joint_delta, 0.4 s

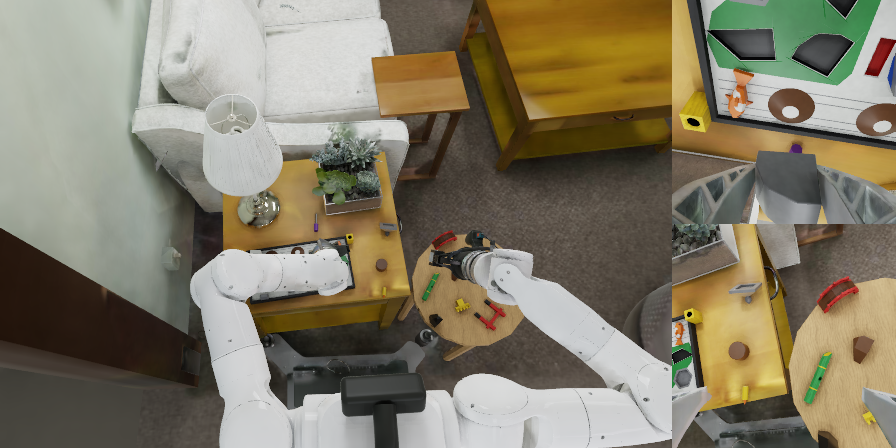R joints -50 3 46 -132 147 30 -54, 374 -260 313, 43 12 -90, -17 -96 -21, 97. L joints -3 -73 47 -91 22 21 -41, 516 68 112, 53 2 -85, -20 98 -10, 33. Camera 17 59 1433, 40 -2 -92, -7 -100 -1

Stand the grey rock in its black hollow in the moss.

R433545394510180396870474 L475402587328726774426489
